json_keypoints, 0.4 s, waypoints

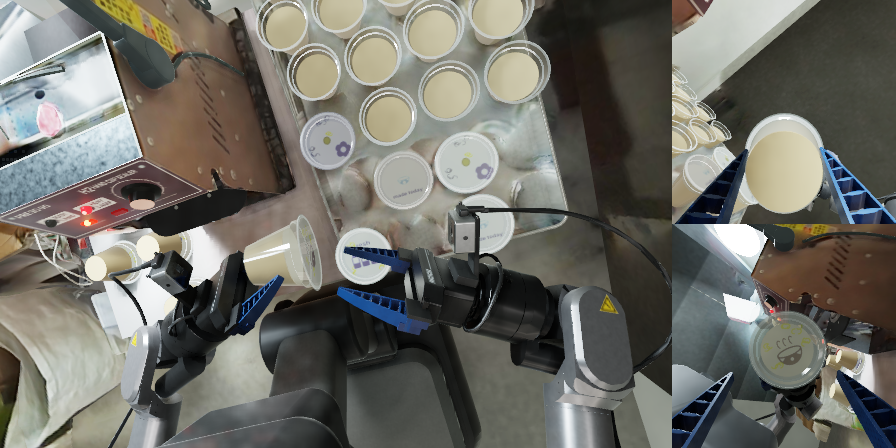R 163 -179 257, 52 84 18, 33 0 -94, 101. L 204 -94 267, 35 -89 29, -64 0 77, 70. Camera 227 -278 719, 0 21 -98, -30 -93 -20
{"right": {"points": [101.5, -279.8, 235.7, 143.3, -179.2, 314.5, 183.5, -179.2, 200.4]}, "left": {"points": [162.4, 12.8, 232.7, 175.4, -94.4, 301.6, 232.6, -94.4, 232.7]}}

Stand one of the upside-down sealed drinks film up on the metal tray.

{"right": {"points": [101.4, -273.1, 235.7, 143.3, -172.7, 314.6, 183.4, -172.6, 200.5]}, "left": {"points": [161.5, 3.5, 234.1, 189.3, -101.7, 290.3, 219.9, -102.6, 252.4]}}
